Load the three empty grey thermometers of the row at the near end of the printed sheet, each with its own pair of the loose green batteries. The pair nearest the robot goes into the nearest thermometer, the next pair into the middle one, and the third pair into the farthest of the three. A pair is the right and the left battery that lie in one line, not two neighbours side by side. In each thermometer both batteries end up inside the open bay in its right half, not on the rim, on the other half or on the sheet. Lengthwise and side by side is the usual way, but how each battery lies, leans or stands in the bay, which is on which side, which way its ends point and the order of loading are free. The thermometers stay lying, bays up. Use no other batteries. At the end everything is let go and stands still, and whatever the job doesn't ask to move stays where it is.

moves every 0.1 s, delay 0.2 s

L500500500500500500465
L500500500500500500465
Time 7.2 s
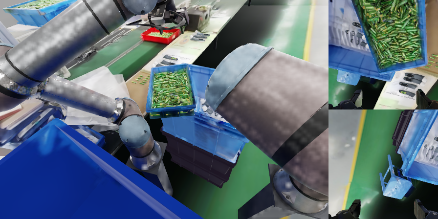C547 R640569377511589544404499527087 L500565419515587547404501528087

L500500500500500500465
hold
L500500500500500500480
L500500500500500500495
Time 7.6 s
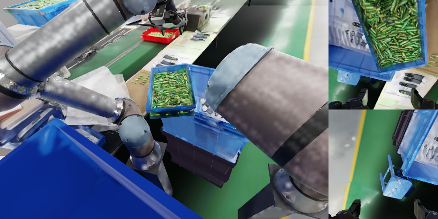C547 R640569377511589544404499527087 L500565419515587547404501528058

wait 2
L500500502500500501500
L500503508499500504500
L499506518498500508500
L497511531495500514500
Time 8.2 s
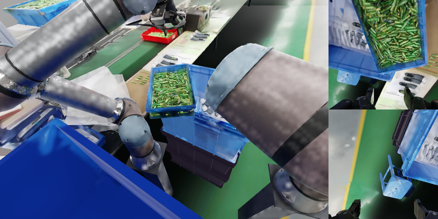C547 R640569377511589544404499527087 L500565419514587546404501528052

L494519545493500519500
L489528560489501523500
L481538574485501526500
L471550586480502528500
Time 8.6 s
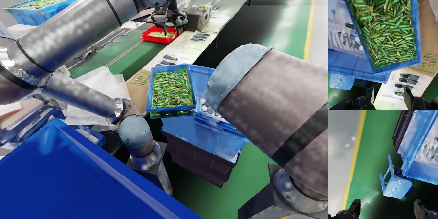C547 R640569377511589544404499527087 L499568427503590543404490528052

L458564596475502528500
L444578602471502527500
L452564579476502520500
L439575579473501517500
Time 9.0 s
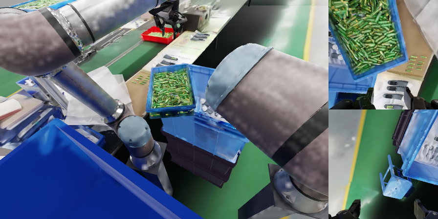C547 R640569377511589544404499527087 L492581448482595527409473532052

L424587577470501515500
L437571560476501511500
L421585560472501509500
L407597556469500506500
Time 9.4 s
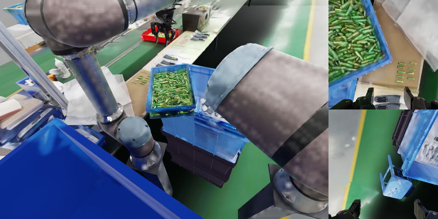C547 R640569377511589544404499527087 L477599468468595505414468540052

L423579542475500504500
L410590538472500502500
L403597530471499499500
L422578521477499498500
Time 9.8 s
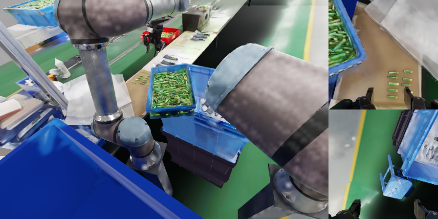C547 R640569377511589544404499527087 L457619480463591484416474547052

L415584515476499497500
L416584507477499495500
L416584502478498494500
L424576498480498494500
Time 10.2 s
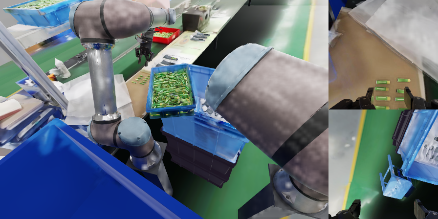C547 R640569377511589544404499527087 L437640485465587465415486550052

L441559496485498495500
L461539496490499496500
L478523497494499497500
L489512498497500498500
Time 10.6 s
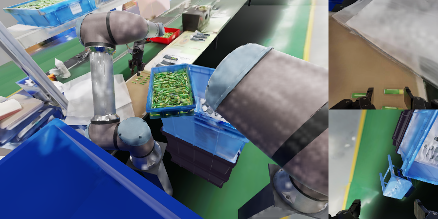C547 R640569377511589544404499527087 L420657484469582451414498550052

L495506499
L497503500
L499502500
hold
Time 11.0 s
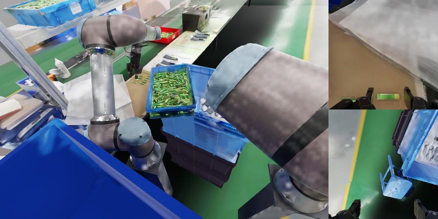C547 R640569377511589544404499527087 L417660484471581449414500550052

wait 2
L499508499
L497522497500501500500
L497528495
L497525495
L498518496
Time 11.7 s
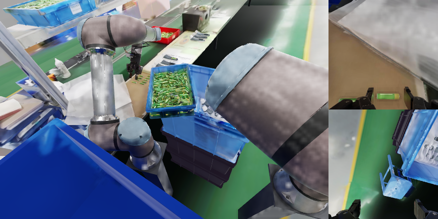C547 R640569377511589544404499527087 L417662484471581449414500551052

L498510498
L499506499
L499502499
hold
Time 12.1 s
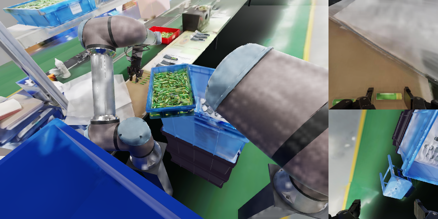C547 R640569377511589544404499527087 L416667483470581450414500551052

hold
hold
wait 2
L500498501500500500460
L500498501500500500460
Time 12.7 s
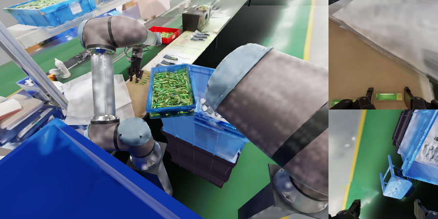C547 R640569377511589544404499527087 L416667483470581449414500551052

L500498501500500500460
hold
L500493501500500500460
L500487501500500500460
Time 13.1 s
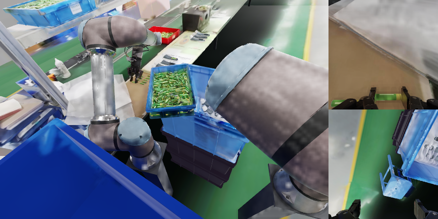C547 R640569377511589544404499527087 L416667483470581449414500551044

L500486501500500500460
L503483499
L506481498
L509480496
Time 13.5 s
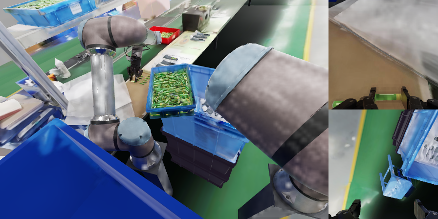C547 R640569377511589544404499527087 L416665482470581449414501551044

L512479495
L512480495
L509485496
L506489497
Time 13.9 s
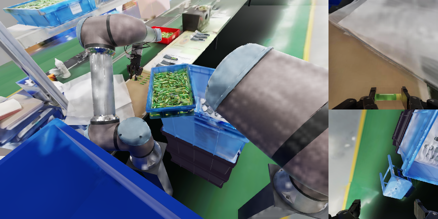C547 R640569377511589544404499527087 L418660482470581449414501551044

L504494498
L503496499
L502498500
L502499500
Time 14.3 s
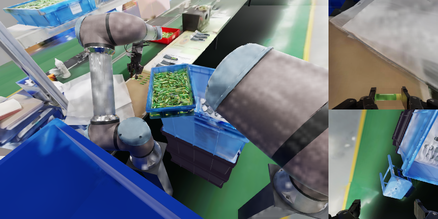C547 R640569377511589544404499527087 L419658481470581449414501551044

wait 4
L507500504502500500490
L523501513508500498490
L547503525515499495490
L575503538523499491490
L601501548530498487490
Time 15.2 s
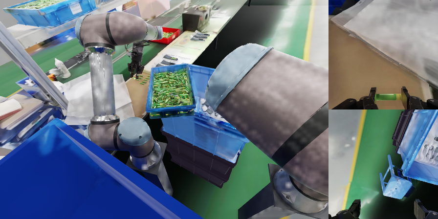C547 R640569377511589544404499527087 L422658482471583452414499551044

L621495553534498483490
L598494542527499485490
L604488539526500483490
L602483534525501482490
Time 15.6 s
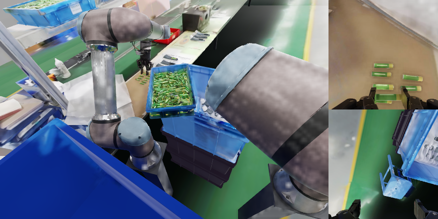C547 R640569377511589544404499527087 L446658494481595474413496549044

L599480529523501482490
L583482522519501485490
L557486514513501490490
L534491508507500494490
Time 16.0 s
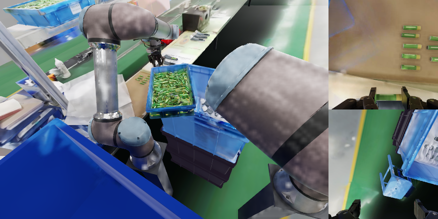C547 R640569377511589544404499527087 L470655502495600493413499549044

L518495504504500497490
L508497502
L504499501
hold
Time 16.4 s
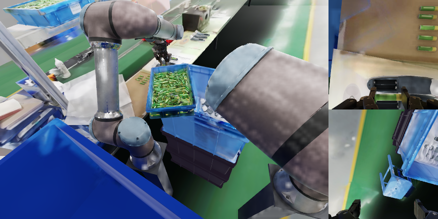C547 R640569377511589544404499527087 L478652504499600499413500549044

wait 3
L500502499
L499506497500502500490
L499508496
L499507496
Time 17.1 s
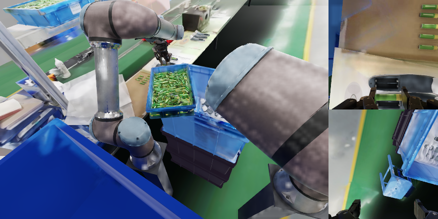C547 R640569377511589544404499527087 L478653504500600500413500549044

L499505497
L500503498
hold
hold
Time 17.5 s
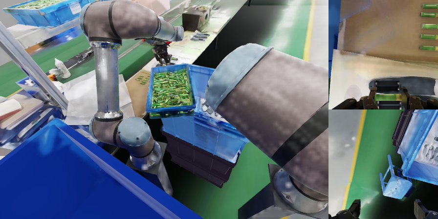C547 R640569377511589544404499527087 L478654503500600500414500550044

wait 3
L498505498
L494514492
L493518490
L493516491
L494511493
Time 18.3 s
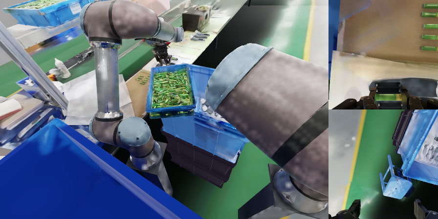C547 R640569377511589544404499527087 L478656502500600500414500551044

L496507496
L498503498
L499502499
hold
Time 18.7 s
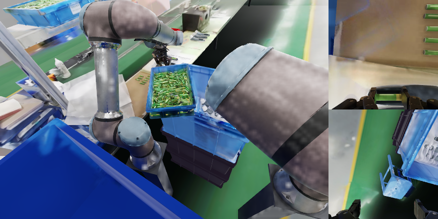C547 R640569377511589544404499527087 L477659500500600500414500551044

hold
hold
L499500500500501500514
L499499500500501500509
L499499500500501500509
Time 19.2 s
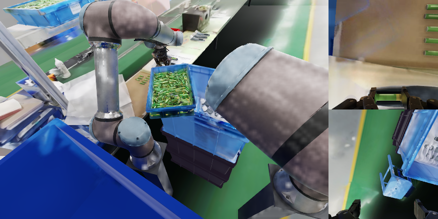C547 R640569377511589544404499527087 L477659500500600500414500551044

L499499500500500500509
L499493500500500500506
L499488500
L499482500
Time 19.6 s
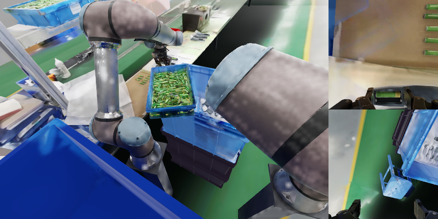C547 R640569377511589544404499527087 L477659500500600500414500551052

L500478501
L500480501
L500486501
L500491501
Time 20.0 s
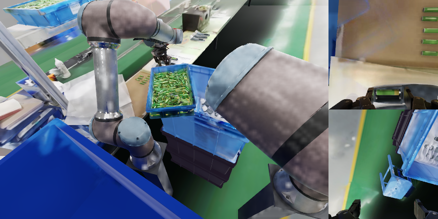C547 R640569377511589544404499527087 L477655500500600500414500551052

L500495500
L500497500
L500498500
hold
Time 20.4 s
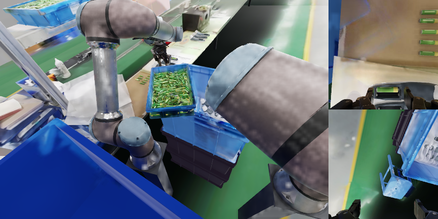C547 R640569377511589544404499527087 L477653500500600500414500551052

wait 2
L485503496
L451511483499499500500
L408522463
L374531441499498501500
L393527447
L393528438499498501500
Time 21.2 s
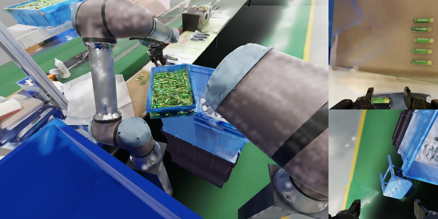C547 R640569377511589544404499527087 L463656495500600499414500551052

L414523444
L439517457
L461511471
L479506484
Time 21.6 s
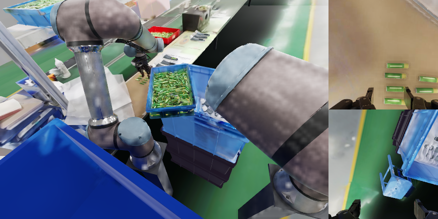C547 R640569377511589544404499527087 L438662481499600499413500549052

L490503492
L495502496
L497501498
L498501499
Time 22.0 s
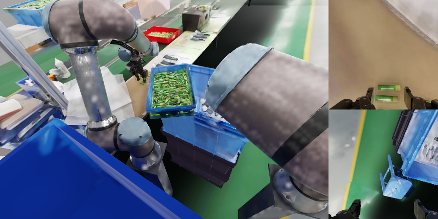C547 R640569377511589544404499527087 L434663477499600498413500549052

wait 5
L500506499
L500514499
L499518498
L499517498
L500512499
